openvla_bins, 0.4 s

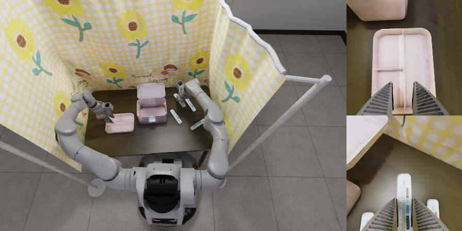R 48 -134 1596, -19 12 97, 85 -48 23, 27. L -457 32 1497, 26 43 86, 7 88 -46, 39. Camera 1425, 1 -47 -88

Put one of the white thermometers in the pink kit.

128 128 128 128 128 128 31 128 128 128 128 128 128 85
